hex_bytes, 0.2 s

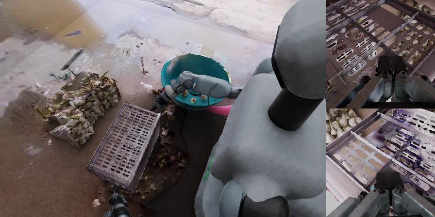R -82 922 543, -73 56 -39, 67 70 -25, 0. L -239 922 110, -39 57 72, -64 -73 24, 0. Camera 1145, 0 85 52, 100 0 0

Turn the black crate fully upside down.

82B91B80D8398127C3FFF8256E580977B81D865FFF
